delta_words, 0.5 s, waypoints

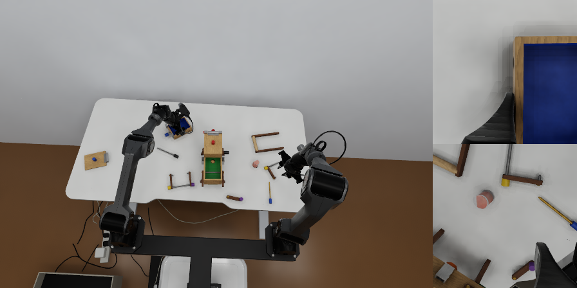R 310 1010 406, -19 97 16, 50 24 -83, 27. L -174 1173 716, 22 97 13, 52 0 -85, 84. Camera 1200, 2 89 46, 100 -2 0

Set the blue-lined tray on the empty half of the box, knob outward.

R right 0 open 1 L right 1 up 49 near 5 ccw 2 close 42
